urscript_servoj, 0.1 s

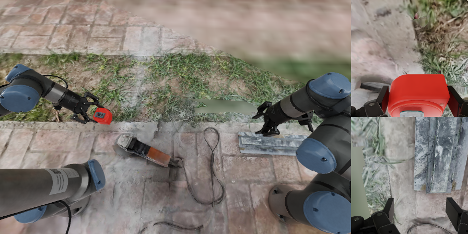R joints -51 -70 -138 -57 97 129, 317 -346 125, 0 16 -99, -100 2 0, 68. L joints -61 -85 -130 -79 65 -45, 362 396 97, -11 -55 -83, 98 -20 0, 74. Camera 72 11 744, 41 2 -91, 3 -100 -1
servoj([-0.8988, -1.2162, -2.4025, -0.9895, 1.6994, 2.2527]) # right
rq_move(57) # right
servoj([-1.0631, -1.4754, -2.2734, -1.3741, 1.1407, -0.7786]) # left
rq_move(40) # left

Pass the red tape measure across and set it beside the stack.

servoj([-0.8337, -1.3261, -2.3285, -0.8967, 1.7448, 2.3284]) # right
rq_move(41) # right
servoj([-1.2365, -1.4752, -2.2862, -1.2522, 1.0776, -1.0124]) # left
rq_move(157) # left
